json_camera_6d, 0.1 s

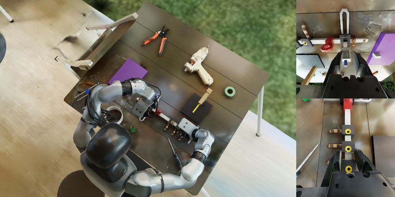R 158 144 1231, -52 -14 85, 58 -78 23, 30. L 6 15 1209, 4 19 98, -80 -59 14, 26. Camera 1237, -1 -29 -96
{"right": {"position": [0.158, 0.144, 1.231], "rotation": [-0.628, -0.611, -0.482, 0.582, -0.780, 0.231], "gripper": 0.030}, "left": {"position": [0.006, 0.015, 1.209], "rotation": [-0.602, 0.788, -0.128, -0.798, -0.585, 0.144], "gripper": 0.026}}

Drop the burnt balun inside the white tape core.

{"right": {"position": [0.158, 0.144, 1.231], "rotation": [-0.628, -0.611, -0.482, 0.583, -0.780, 0.230], "gripper": 0.000}, "left": {"position": [0.012, 0.020, 1.210], "rotation": [-0.598, 0.792, -0.123, -0.799, -0.577, 0.172], "gripper": 0.026}}
